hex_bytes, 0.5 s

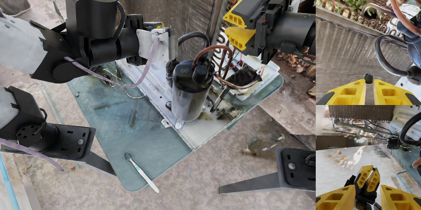R 125 266 307, -70 33 64, 27 94 -19, 26. L -12 324 346, 71 40 58, 1 82 -57, 7. Camera 722, -6 89 45, 100 7 0

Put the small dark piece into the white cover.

66A7328858DC7749AFB999E67237C58929A19B3F56
